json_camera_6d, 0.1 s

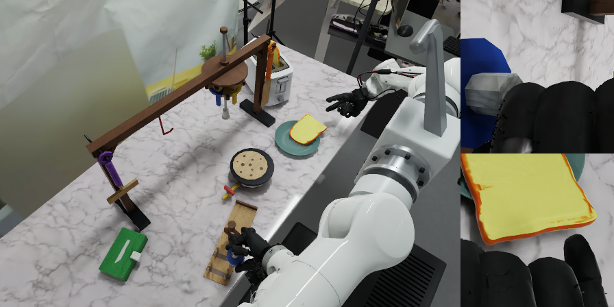R 388 -188 1297, -92 -17 34, -16 -65 -74, 30, tips 16 -133 209, 29 -159 195, 12 -122 113, 25 -126 115, 25 -115 98. L 5 292 929, -57 66 49, -38 -74 56, 45, tips -23 137 196, -12 189 199, -8 130 109, -4 126 98, 9 126 85. Camera 1052, 0 -59 -81
{"right": {"position": [0.388, -0.188, 1.297], "rotation": [-0.352, 0.741, -0.573, -0.156, -0.649, -0.744], "gripper": 0.030, "thumb": [0.016, -0.133, 0.209], "index": [0.029, -0.159, 0.195], "middle": [0.012, -0.122, 0.113], "ring": [0.025, -0.126, 0.115], "little": [0.025, -0.115, 0.098]}, "left": {"position": [0.005, 0.292, 0.929], "rotation": [-0.732, -0.127, -0.669, -0.379, -0.739, 0.556], "gripper": 0.045, "thumb": [-0.023, 0.137, 0.196], "index": [-0.012, 0.189, 0.199], "middle": [-0.008, 0.130, 0.109], "ring": [-0.004, 0.126, 0.098], "little": [0.009, 0.126, 0.085]}}

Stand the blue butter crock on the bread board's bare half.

{"right": {"position": [0.388, -0.188, 1.297], "rotation": [-0.351, 0.741, -0.572, -0.156, -0.649, -0.745], "gripper": 0.029, "thumb": [0.016, -0.133, 0.209], "index": [0.029, -0.159, 0.195], "middle": [0.012, -0.122, 0.113], "ring": [0.025, -0.126, 0.115], "little": [0.025, -0.115, 0.098]}, "left": {"position": [0.040, 0.285, 0.935], "rotation": [-0.775, -0.126, -0.619, -0.331, -0.753, 0.568], "gripper": 0.000, "thumb": [-0.023, 0.137, 0.196], "index": [-0.012, 0.189, 0.199], "middle": [-0.009, 0.130, 0.109], "ring": [-0.004, 0.126, 0.098], "little": [0.009, 0.126, 0.085]}}
